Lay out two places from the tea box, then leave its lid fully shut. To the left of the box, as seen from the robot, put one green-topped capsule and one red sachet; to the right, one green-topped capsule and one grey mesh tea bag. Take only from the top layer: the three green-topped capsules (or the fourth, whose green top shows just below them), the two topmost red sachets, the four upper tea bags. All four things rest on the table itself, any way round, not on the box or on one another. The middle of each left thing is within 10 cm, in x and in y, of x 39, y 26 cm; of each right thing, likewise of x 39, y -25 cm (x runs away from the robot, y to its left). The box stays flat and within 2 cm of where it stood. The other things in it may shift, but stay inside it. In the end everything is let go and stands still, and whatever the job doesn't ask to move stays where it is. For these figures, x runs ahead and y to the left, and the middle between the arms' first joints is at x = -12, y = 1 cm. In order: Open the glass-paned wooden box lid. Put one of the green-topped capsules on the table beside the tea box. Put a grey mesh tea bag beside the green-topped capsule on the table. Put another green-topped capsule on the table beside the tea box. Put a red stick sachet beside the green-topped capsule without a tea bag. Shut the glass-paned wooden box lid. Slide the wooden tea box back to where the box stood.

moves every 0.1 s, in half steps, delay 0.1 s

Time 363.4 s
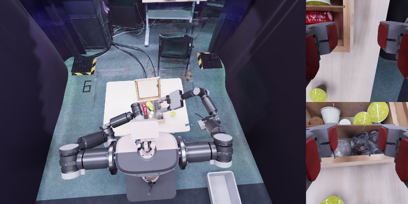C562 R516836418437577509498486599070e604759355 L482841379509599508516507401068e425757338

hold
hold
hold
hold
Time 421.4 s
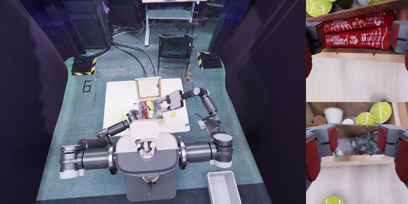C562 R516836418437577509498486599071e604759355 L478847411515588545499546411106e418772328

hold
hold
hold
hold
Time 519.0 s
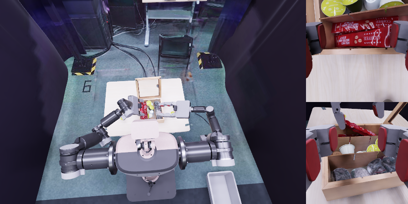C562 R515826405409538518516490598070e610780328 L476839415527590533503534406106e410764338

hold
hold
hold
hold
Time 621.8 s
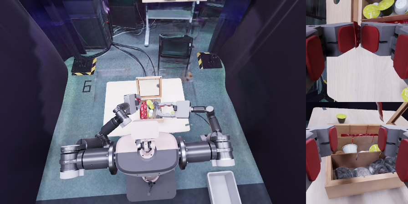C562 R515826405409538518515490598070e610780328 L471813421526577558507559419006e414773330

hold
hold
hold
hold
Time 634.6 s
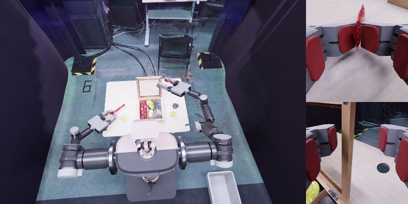C562 R522809468429534561569522569070e598770346 L410859415555539574580500440006e376786295

hold
hold
hold
hold
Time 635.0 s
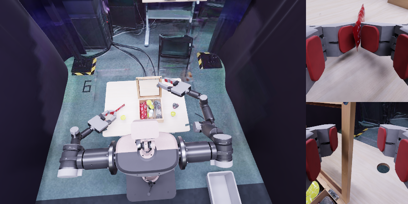C562 R522809468429534561569522569069e598770346 L410859415555539574580500440006e376786295

hold
hold
hold
hold
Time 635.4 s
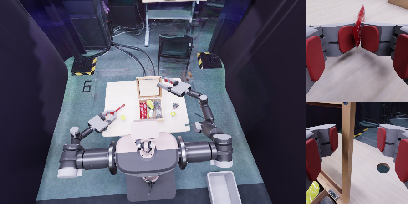C562 R522809468429534561569522569070e598770346 L410859415555539574580500440006e376786295

hold
hold
hold
hold
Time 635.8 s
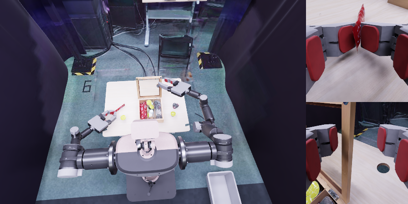C562 R522809468429534561569522569072e598770346 L410859415555539574580500440006e376786295

hold
hold
hold
hold
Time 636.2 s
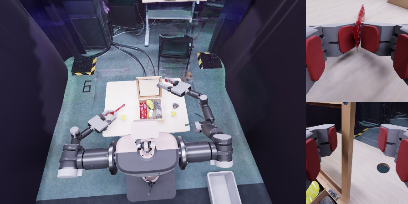C562 R522809468429534561569522569071e598770346 L410859415555539574580500440006e376786295

hold
hold
hold
hold
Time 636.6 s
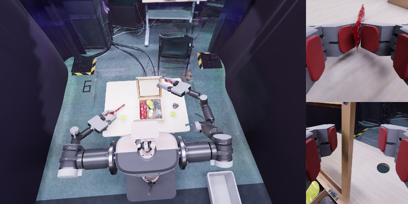C562 R522809468429534561569522569070e598770346 L410859415555539574580500440006e376786295

hold
hold
hold
hold
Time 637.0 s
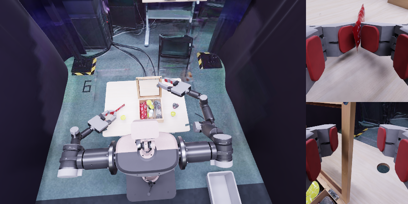C562 R522809468429534561569522569069e598770346 L410859415555539574580500440006e376786295

hold
hold
hold
hold
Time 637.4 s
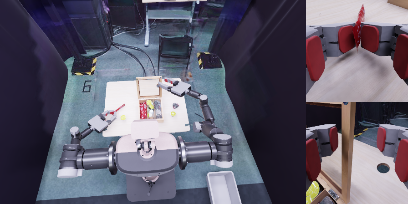C562 R522809468429534561569522569070e598770346 L410859415555539574580500440006e376786295

hold
hold
hold
hold
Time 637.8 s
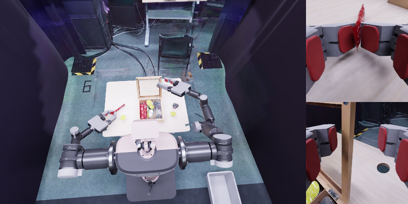C562 R522809468429534561569522569072e598770346 L410859415555539574580500440006e376786295

hold
hold
hold
hold
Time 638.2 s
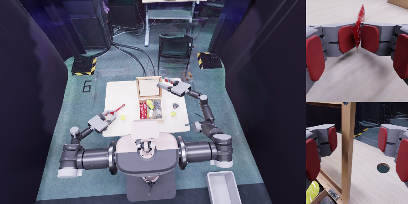C562 R522809468429534561569522569071e598770346 L410859415555539574580500440006e376786295

hold
hold
hold
hold
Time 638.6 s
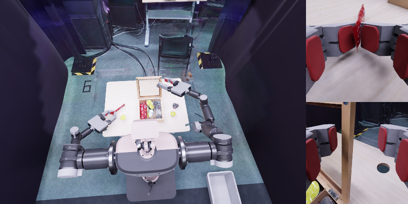C562 R522809468429534561569522569070e598770346 L410859415555539574580500440006e376786295

hold
hold
hold
hold
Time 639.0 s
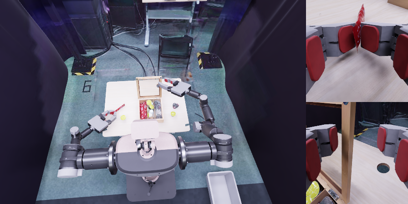C562 R522809468429534561569522569069e598770346 L410859415555539574580500440006e376786295

hold
hold
hold
hold
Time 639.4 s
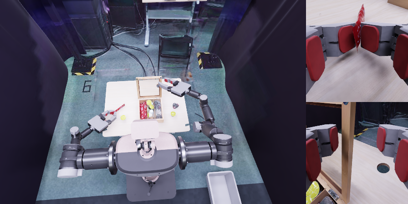C562 R522809468429534561569522569070e598770346 L410859415555539574580500440006e376786295

hold
hold
hold
hold
